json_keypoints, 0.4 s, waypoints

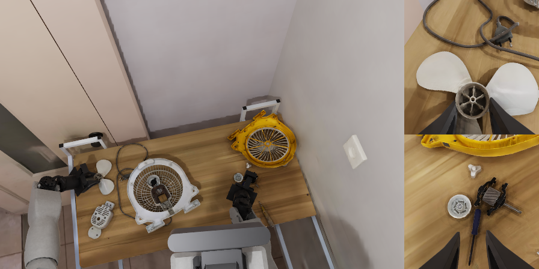R 444 -148 60, 62 -17 -77, -41 -90 -13, 29. L 541 459 28, 31 -68 -66, -91 -41 0, 36. Camera 60 27 1429, 42 -2 -91, -8 -100 -1
{"right": {"points": [370.3, -127.3, 152.7, 454.3, -125.8, 63.6, 434.1, -170.0, 57.3]}, "left": {"points": [503.9, 541.0, 107.1, 515.4, 447.4, 27.9, 566.2, 470.5, 27.7]}}

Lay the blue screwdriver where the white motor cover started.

{"right": {"points": [370.3, -127.3, 152.6, 454.5, -125.2, 63.5, 433.8, -170.7, 57.1]}, "left": {"points": [505.5, 544.2, 104.7, 532.8, 458.0, 25.2, 551.1, 466.1, 25.3]}}
